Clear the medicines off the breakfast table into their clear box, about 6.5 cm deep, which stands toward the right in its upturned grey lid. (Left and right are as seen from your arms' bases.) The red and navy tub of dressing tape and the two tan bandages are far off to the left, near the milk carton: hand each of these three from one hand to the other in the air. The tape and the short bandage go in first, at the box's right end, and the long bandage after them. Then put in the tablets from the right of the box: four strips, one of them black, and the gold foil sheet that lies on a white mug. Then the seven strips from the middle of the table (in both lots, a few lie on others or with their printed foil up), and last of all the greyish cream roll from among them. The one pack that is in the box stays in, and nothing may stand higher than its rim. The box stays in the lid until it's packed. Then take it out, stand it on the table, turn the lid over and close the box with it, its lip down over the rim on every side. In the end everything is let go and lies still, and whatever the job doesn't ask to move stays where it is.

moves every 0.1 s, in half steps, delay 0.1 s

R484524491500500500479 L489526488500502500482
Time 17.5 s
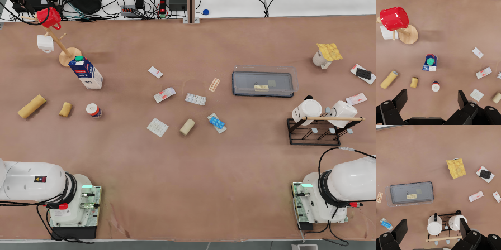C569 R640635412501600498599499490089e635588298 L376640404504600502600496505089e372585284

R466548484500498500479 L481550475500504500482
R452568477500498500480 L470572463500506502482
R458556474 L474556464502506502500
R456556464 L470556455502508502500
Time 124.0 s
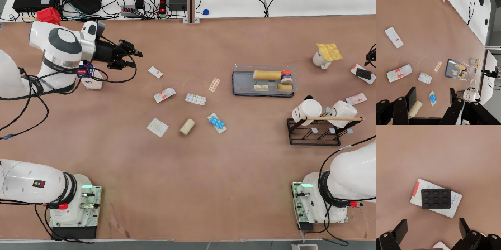C569 R724737417500600500593499464088e659616332 L445686391573564522561423519063e377584276

hold
R498496500
R498494498
R497494496
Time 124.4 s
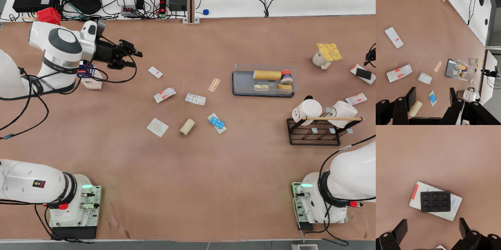C569 R725738418500600500593500463088e659617333 L445686391573564522561423519063e377584276

R497496496
R497496496
R497496496
R497496496
R497496496
R497496496
R497496496
R497498495
R497500495
R497502495
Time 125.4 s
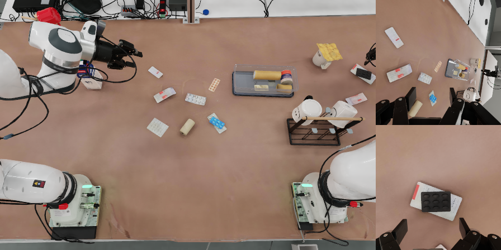C569 R725738418500600500593500463088e659617333 L445686391573564522561423519063e377584276

R497502495
R497502496
hold
hold
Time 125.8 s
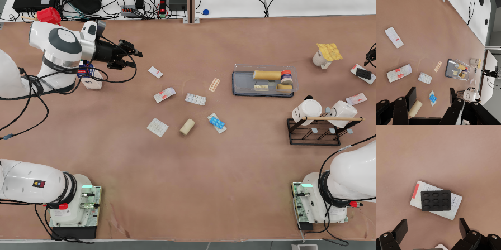C569 R724738417500600500593500463088e659617333 L445686391573564522561423519063e377584276

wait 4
R503506504
R505512505
R506518507
R508522509
R508526511
R511530512
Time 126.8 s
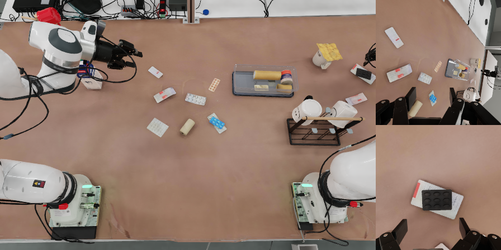C569 R724738417500600500593500463088e659617333 L445686391573564522561423519063e377584276

R513534514
R513536516
R516536517
R516534519
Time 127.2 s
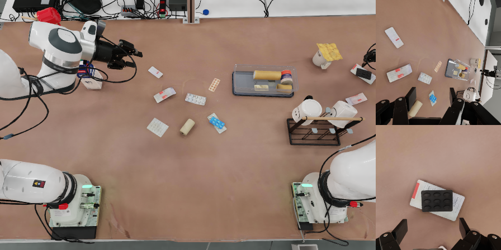C569 R724741417500600499593500464088e659618334 L445686391573564522561423519063e377584276

R519532521
R519532523
R519532525
R520532527
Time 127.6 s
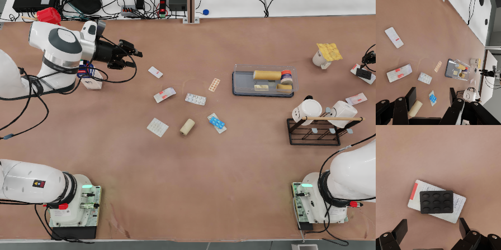C569 R724744417500600499593500463088e660619334 L445686391573564522561423519063e377584276

R520534527
R520534527
R520534527
R520532527
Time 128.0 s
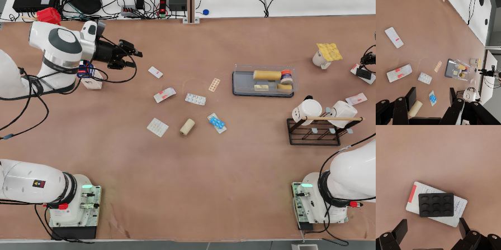C569 R724747418500600499593500463088e661621336 L445686391573564522561423519063e377584276

R517532525
R517532523
R517534523
R517534523
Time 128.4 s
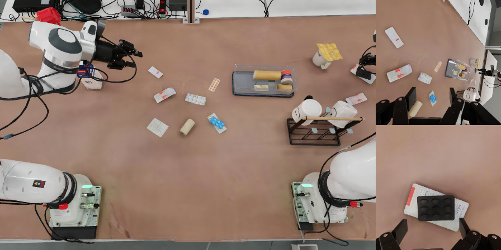C569 R724749418500600499593500463088e661623337 L445686391573564522561423519063e377584276

R517532521
R517532521
R517532521
R517534521
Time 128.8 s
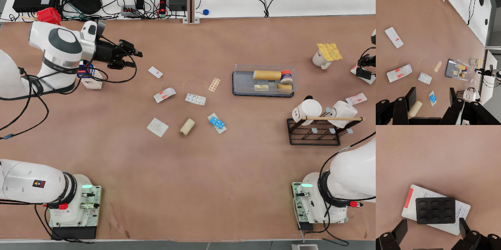C569 R724752419500600499593500463088e662625337 L445686391573564522561423519063e377584276

R517534521
R516532519
R516528519
R516524519
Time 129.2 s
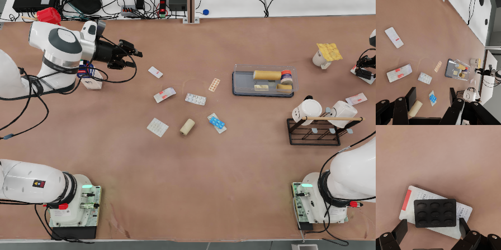C569 R725755419500600499593500463088e662626338 L445686391573564522561423519063e377584276

R514522520
R514522520
R514522520
R514524520
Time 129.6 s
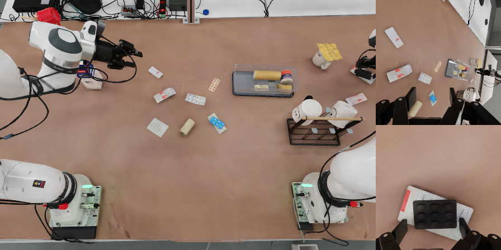C569 R725756419500600499593500463088e662627338 L445686391573564522561423519063e377584276

R516524519
R516524519
R516524519
R514524520
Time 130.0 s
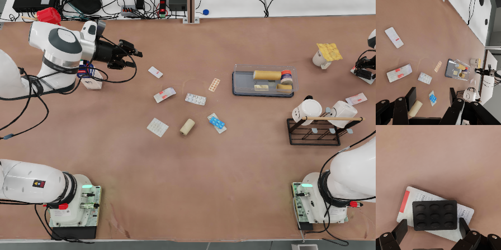C569 R725757419500600499593500463088e662627339 L445686391573564522561423519063e377584276

R514524520
R514524520
R514524520
R516524519
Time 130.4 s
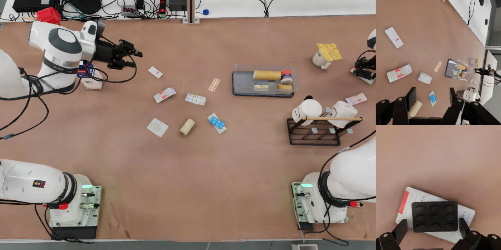C569 R725757419500600499593500463088e662628339 L445686391573564522561423519063e377584276

R516522517
R516520517
R514520518
R514520518
R514520518
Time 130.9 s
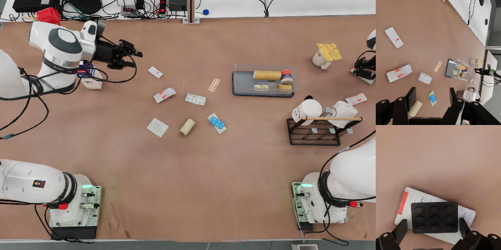C569 R725758419500600499593500462088e663628339 L445686391573564522561423519063e377584276

R513520516
R500500500500500500500
R500500500
hold
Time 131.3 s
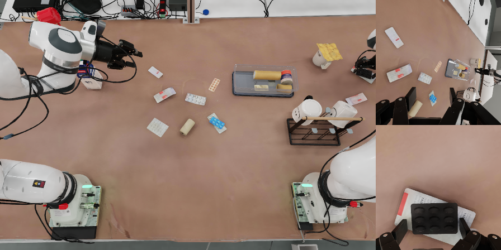C569 R726758420500600500593500462089e663629340 L445686391573564522561423519063e377584276

hold
R500498500
R500494502
R505494505
R508494511
R508494509
R507494505
R504494501
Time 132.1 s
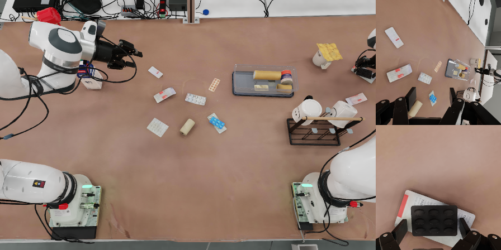C569 R727758422501600501593500462089e663630340 L445686391573564522561423519063e377584276

R502494500
R502494500
R502494500
R502496498
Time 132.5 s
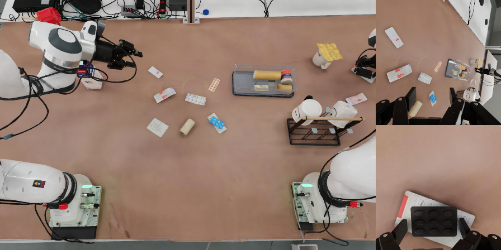C569 R727758422500600500593500462089e664631340 L445686391573564522561423519063e377584276

R502498498
hold
hold
R500498498500500500460
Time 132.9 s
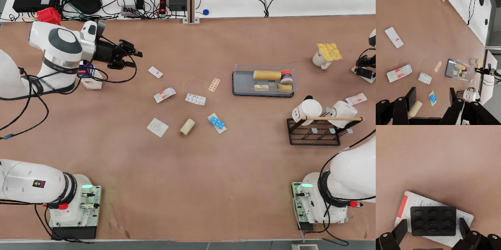C569 R727758422500600500593500462089e664631340 L445686391573564522561423519063e377584276

R498500498500500500460
R498500498500500500460
R497504496498500500460
R497504496498500500460
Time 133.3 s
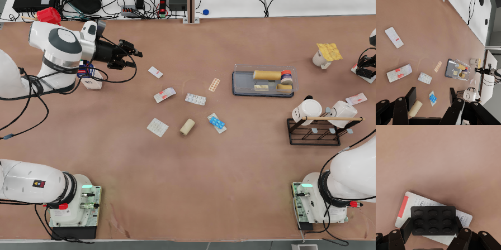C569 R727757422500600500593500462073e664631340 L445686391573564522561423519063e377584276

R497502496500500500460
R497502496
R497502496
R497502496
R497502496
R497502496
R497502496
R497502496
R497502496
R497502496
R497502496
R497502496
R497502496
R497472496
R495442497
R476406495500498500490
R458376492
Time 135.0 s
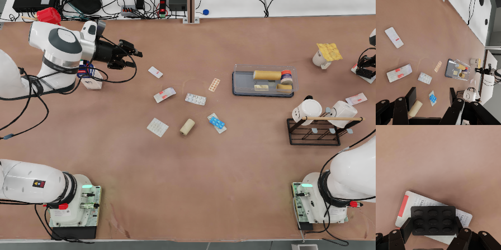C569 R727756422500600500593500462073e663629340 L445686391573564522561423519063e377584276

R423360485500494500490
R395358477498492500490
R377366468498490498490
R372372461497490496490
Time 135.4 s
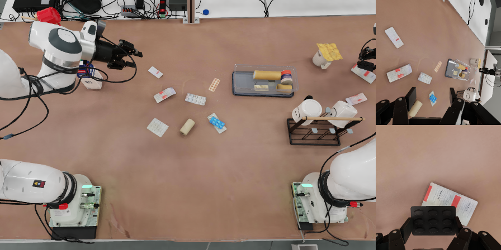C569 R716740423498600501594502466073e657618335 L445686391573564522561423519063e377584276

R385394458497492496490
R402412459497492496490
R417428462497494495490
R447446470499496494490
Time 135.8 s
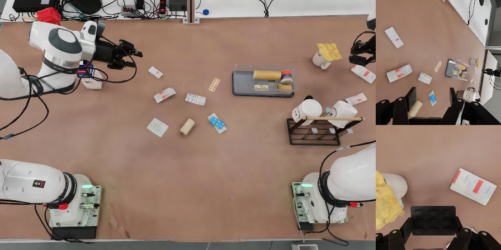C569 R697727420497600500596503471073e648606326 L445686391573564522561423519063e377584276

R446456474499496494490
R440460478498496492490
R429462480500494492490
R440464486500496492490
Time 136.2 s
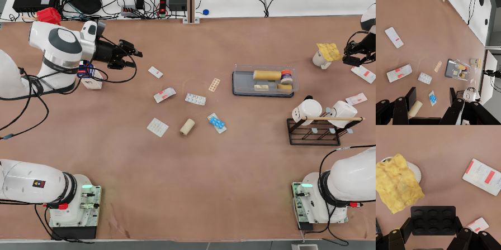C569 R686724416496600499596503473073e644601321 L445686391573564522561423519063e377584276

R436468487503494493490
R434474489505494493490
R428478488505494493490
R441478492504496491490
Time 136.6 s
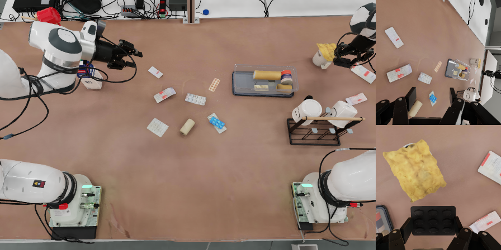C569 R674723413496600498597503476073e640598317 L445686391573564522561423519063e377584276

R437478491504496491490
R433478493507494493490
R423480491507494493490
R440478494507494493490
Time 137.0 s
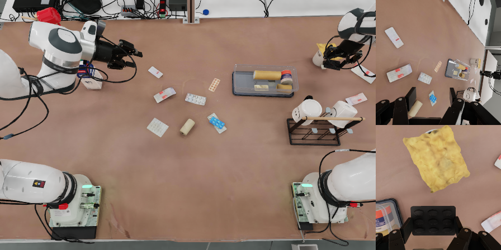C569 R662724411497600497598503478073e637596314 L445686391573564522561423519063e377584276

R436478495505494493490
R434478495505494493490
R425478495507494493490
R441478500507496493490
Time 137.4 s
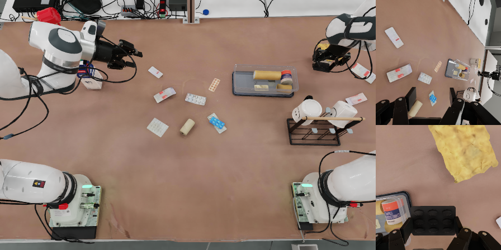C569 R650725409497600497598503481073e635594312 L445686391573564522561423519063e377584276

R436478499507496493490
R434478497507494493490
R424478497507494493490
R439476500509494494490
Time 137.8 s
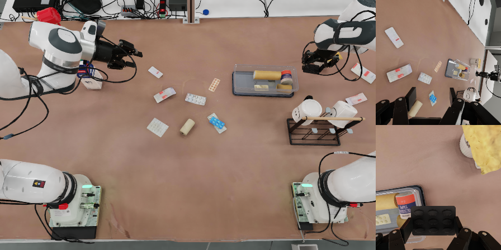C569 R638727407497600496599502484073e632593310 L445686391573564522561423519063e377584276

R435476501509494494490
R433478500509494494490
R424478499507494494490
R437478503507496494490
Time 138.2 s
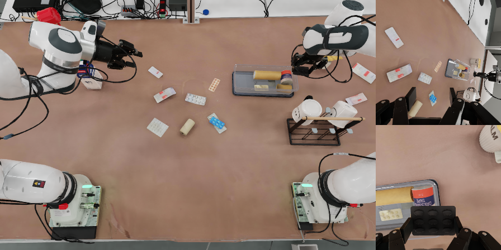C569 R628728405497600496599502486073e630593309 L445686391573564522561423519063e377584276

R435478503507494494490
R433478503509494494490
R427480503509494494490
R417482503509494494490
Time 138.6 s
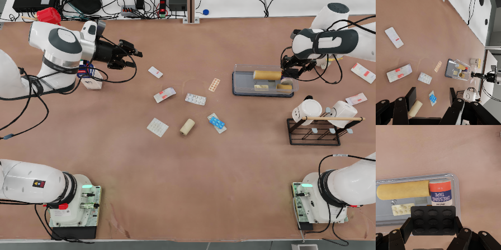C569 R614729402497600496599502490073e627593308 L445686391573564522561423519063e377584276

R413482502509494494490
R434480507509494494490
R441482510509494494490
R443486512509496494490
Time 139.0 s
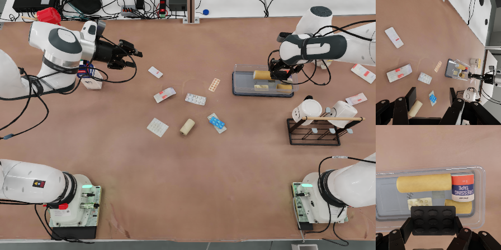C569 R601729399498600496600502493073e624593308 L445686391573564522561423519063e377584276

R448492515509496494490
R450498516507496496490
R463514518507496496490
R474528522507498496490
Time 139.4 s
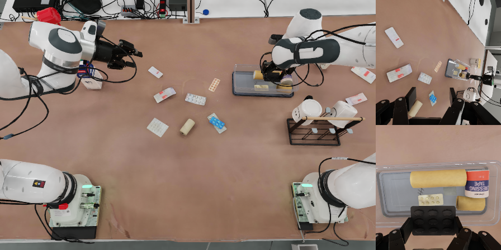C569 R593730397498600496600502495073e622593308 L445686391573564522561423519063e377584276

R485544526507500496490
R491554526507500496490
R493556528507500496490
R493554528507500496490
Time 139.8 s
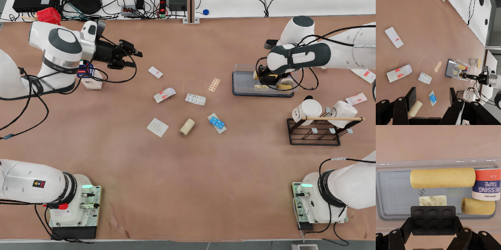C569 R591738397499600497600501496073e620596312 L445686391573564522561423519063e377584276

R491552526508500498490
R489546525508500498490
R488528523506500499490
R488522523506500499490
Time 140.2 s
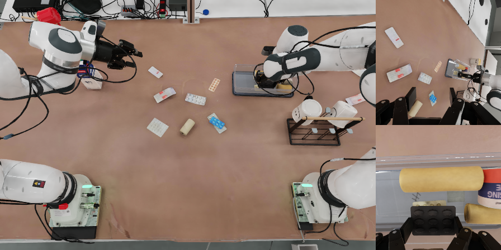C569 R592747397500600497600500496073e617599317 L445686391573564522561423519063e377584276

R486516523506500501490
R484514524506500501490
R484512524506500501490
R484510522506500501490
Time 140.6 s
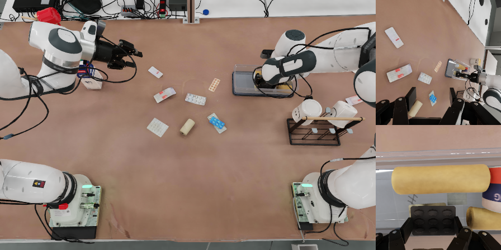C569 R592752396500600497600500496073e616602319 L445686391573564522561423519063e377584276

R484510522
R484510522
R484510522
R484508522
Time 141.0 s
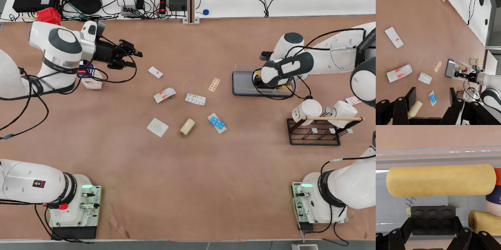C569 R592755396501600497600499496073e615603321 L445686391573564522561423519063e377584276

R484502522
R484498522
R484496522
R484496522
R484496522
R484496522
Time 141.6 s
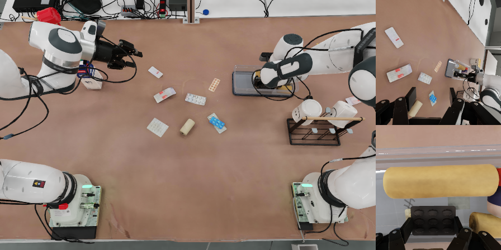C569 R592756396501600498600499496073e615604322 L445686391573564522561423519063e377584276

R486496521
R492496520
R497498517
R505498513
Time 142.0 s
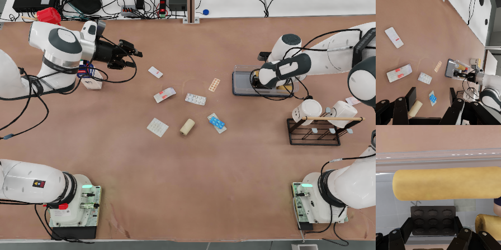C569 R590756398500600499600500496073e615604322 L445686391573564522561423519063e377584276

R506498507
R504498501
hold
R497498496
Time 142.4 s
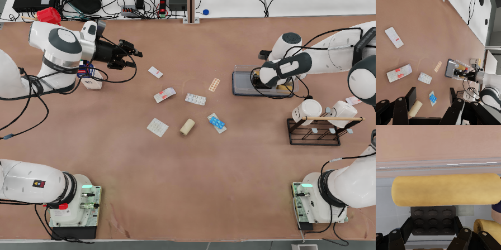C569 R591756399500600500600500496073e616605323 L445686391573564522561423519063e377584276

R497498496
R499498496
hold
R502498498
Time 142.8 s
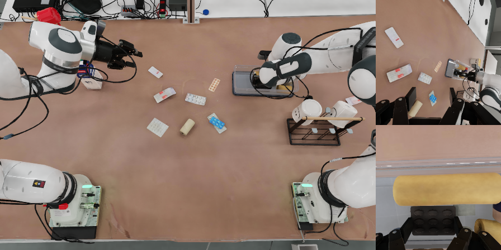C569 R590756399500600500600500496073e616605323 L445686391573564522561423519063e377584276

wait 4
R502498498
R502498498
hold
hold
hold
R502498498500500500514
R502498498500500500511
R500498500500500500511
R500498500500500500506
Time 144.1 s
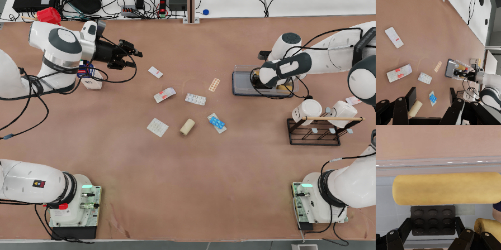C569 R590756399500600500600500496081e616605323 L445686391573564522561423519063e377584276

R500498500
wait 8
R500462502
R501422506
R510388510500504500500
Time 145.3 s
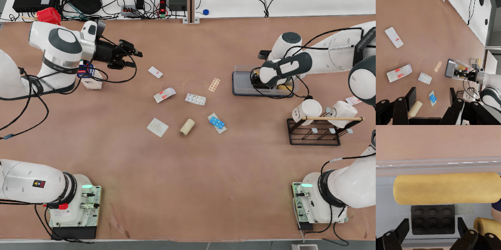C569 R590755399500600500600500496084e616604322 L445686391573564522561423519063e377584276

R518370510500508500500
R546394513502522500500
R569430517502534500500
R568470513502532500500
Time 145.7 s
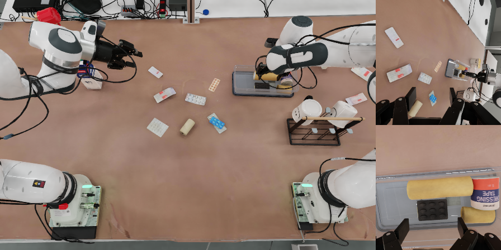C569 R594737402500600499599500489084e620597313 L445686391573564522561423519063e377584276

R576492511500534500500
R580498512500538500500
R567498509498534502500
R570490512500536502500
